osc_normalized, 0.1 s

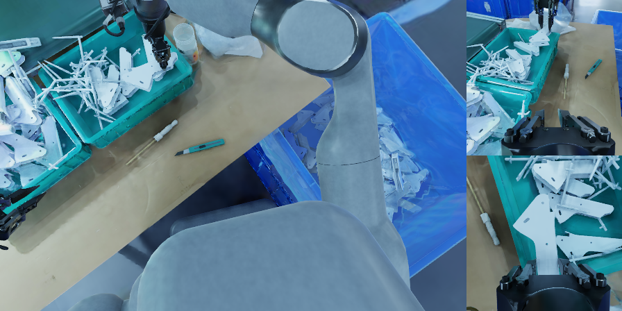R 568 54 121, -6 11 -99, 99 14 -5, 33. L 290 361 181, 51 -57 -64, -75 -67 0, 21. Camera 109 -25 857, 23 -6 -97, -23 -97 0

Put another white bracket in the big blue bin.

[-0.055, -0.077, 0.026, 0.008, 0.029, -0.041, 0.75, 0.000, 0.000, 0.000, 0.000, 0.000, 0.000, 0.50]
